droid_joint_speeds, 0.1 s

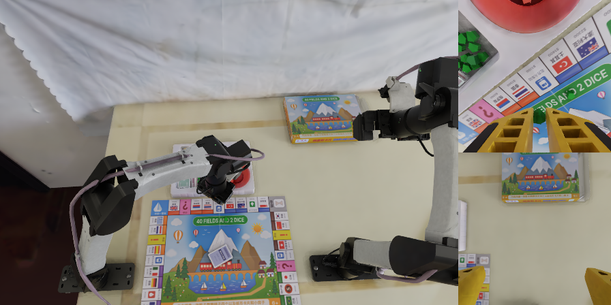R joints -13 76 97 -84 -6 -11, 268 -395 320, 47 0 -88, 0 -100 -1, 94. L joints -58 120 96 -67 2 -22, 206 11 75, -3 0 -100, -59 -81 2, 10. Camera -116 -10 874, 51 -2 -86, -4 -100 0

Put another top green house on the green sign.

[0.00, 0.00, 0.00, 0.00, 0.00, 0.00, 0.00, -0.37, -0.02, -0.17, 0.11, -0.15, 1.24, 0.94]
